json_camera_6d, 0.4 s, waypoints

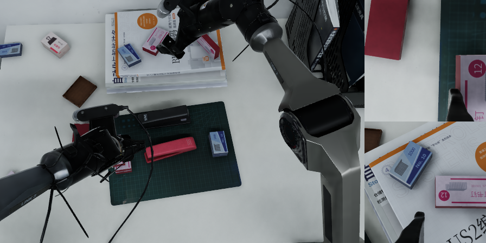R -21 -202 843, -57 3 82, 46 -82 35, 93. L -148 64 822, -8 6 99, 98 -16 9, 36. Camera 854, 0 -38 -93
{"right": {"position": [-0.021, -0.202, 0.843], "rotation": [-0.682, -0.575, -0.452, 0.459, -0.818, 0.347], "gripper": 0.093}, "left": {"position": [-0.148, 0.064, 0.822], "rotation": [-0.165, -0.985, 0.049, 0.983, -0.160, 0.089], "gripper": 0.036}}

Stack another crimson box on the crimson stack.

{"right": {"position": [-0.021, -0.202, 0.842], "rotation": [-0.681, -0.573, -0.456, 0.459, -0.820, 0.343], "gripper": 0.094}, "left": {"position": [-0.144, 0.063, 0.819], "rotation": [-0.171, -0.984, 0.047, 0.982, -0.167, 0.083], "gripper": 0.029}}
